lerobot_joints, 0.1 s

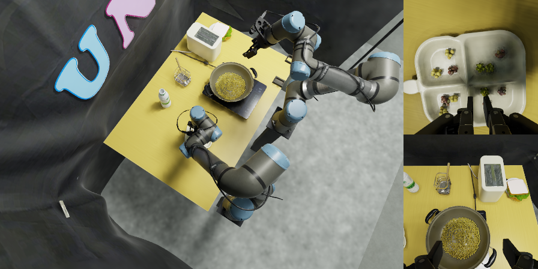R joints -73 -55 -111 -78 83 15, 379 -363 414, 47 0 -88, 0 -100 0, 87. L joints -107 -104 -120 -47 88 -123, 422 34 44, 0 0 -100, 96 27 0, 18. Camera 196 374 1440, 13 -22 -97, -85 -53 1
{"right_j1.pos": -72.6, "right_j2.pos": -54.8, "right_j3.pos": -111.5, "right_j4.pos": -77.6, "right_j5.pos": 82.8, "right_j6.pos": 15.1, "right_grip.pos": 100, "left_j1.pos": -106.6, "left_j2.pos": -103.6, "left_j3.pos": -120.0, "left_j4.pos": -46.8, "left_j5.pos": 88.3, "left_j6.pos": -122.5, "left_grip.pos": 21}

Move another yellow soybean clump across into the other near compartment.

{"right_j1.pos": -72.6, "right_j2.pos": -54.8, "right_j3.pos": -111.5, "right_j4.pos": -77.6, "right_j5.pos": 82.8, "right_j6.pos": 15.1, "right_grip.pos": 100, "left_j1.pos": -111.6, "left_j2.pos": -102.0, "left_j3.pos": -120.9, "left_j4.pos": -47.5, "left_j5.pos": 88.1, "left_j6.pos": -111.4, "left_grip.pos": 21}
